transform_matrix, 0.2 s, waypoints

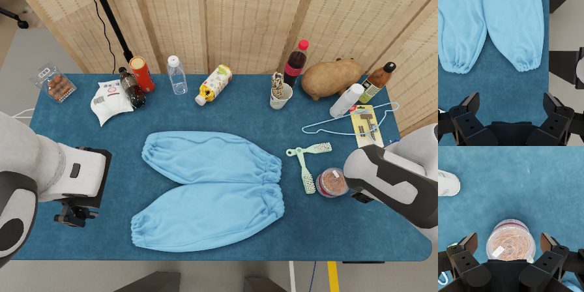R 437 -434 110, 0 0 -100, -95 30 0, 85. L 331 239 311, 1 -2 -100, -100 2 -1, 85. Camera 244 -24 837, 37 2 -93, 5 -100 0
right matrix: -0.300 -0.954 -0.002 0.437 -0.954 0.300 0.002 -0.434 -0.001 0.003 -1.000 0.110; gripper: 0.085
left matrix: -0.019 -1.000 0.006 0.331 -1.000 0.019 -0.021 0.239 0.021 -0.006 -1.000 0.311; gripper: 0.085

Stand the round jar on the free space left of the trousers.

right matrix: -0.301 -0.954 -0.001 0.436 -0.954 0.301 0.002 -0.436 -0.002 0.002 -1.000 0.097
